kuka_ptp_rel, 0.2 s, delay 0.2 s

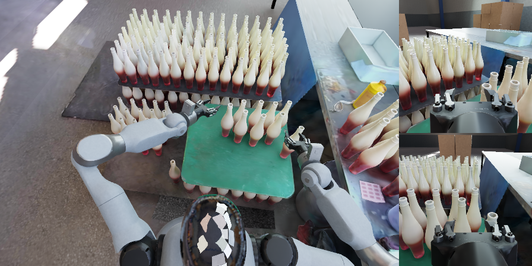R joints -149 14 119 127 103 -25 31, 508 -430 599, 91 -7 -41, -7 -100 0, 61. L joints 125 61 -83 -93 -119 -3 -8, 688 -66 614, 70 -63 -33, -67 -74 0, 61. Camera -83 37 1473, 56 -2 -83, -1 -100 2

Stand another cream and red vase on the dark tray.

R: PTP_REL {A1 0.98, A2 -6.48, A3 1.20, A4 -4.07, A5 6.31, A6 -2.58, A7 6.80}
L: PTP_REL {A1 0.33, A2 1.70, A3 -0.69, A4 0.97, A5 -0.85, A6 0.44, A7 -0.21}
L: GRIP(61.4)
